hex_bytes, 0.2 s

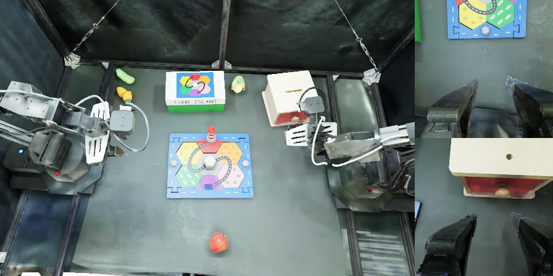R 302 797 398, -9 75 66, 98 -4 18, 43. L -214 680 283, 41 91 5, 4 4 -100, 36. Camera 890, 1 91 41, 100 -1 0

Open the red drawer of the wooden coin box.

8108098207C382586844880080080080080080061C
